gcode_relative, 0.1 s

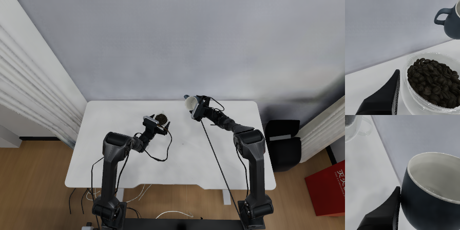R 555 -95 215, 74 53 -41, 64 -39 66, 93. L 479 103 172, 83 -49 -27, -50 -87 2, 97. Camera -90 18 1178, 51 2 -86, -1 -100 -2

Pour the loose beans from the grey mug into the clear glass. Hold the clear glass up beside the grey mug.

T1 G91 G1 X-1.6 Y-8.1 Z-4.6 A2.2 B1.5 C-3.1 S51.3
T2 G91 G1 X4.0 Y8.9 Z-2.1 A0.2 B0.2 C1.4 S56.4
